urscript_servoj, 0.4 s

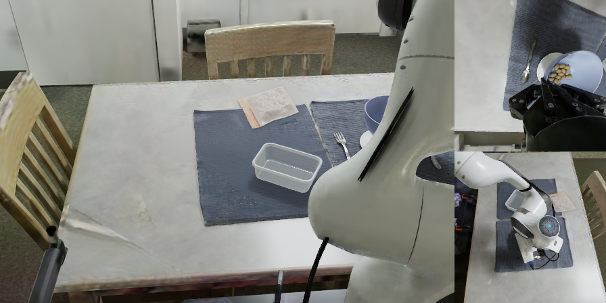R joints -22 41 -9 -87 14 122 -54, 607 -305 106, -5 14 -99, -27 95 15, 5. Camera -404 261 837, 77 -6 -64, -8 -100 0
servoj([-0.3787, 0.7238, -0.1492, -1.5231, 0.2500, 2.1224, -0.9475])
rq_move(240)

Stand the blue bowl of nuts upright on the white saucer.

servoj([-0.3826, 0.7703, -0.1389, -1.5329, 0.2576, 2.1788, -0.9522])
rq_move(255)
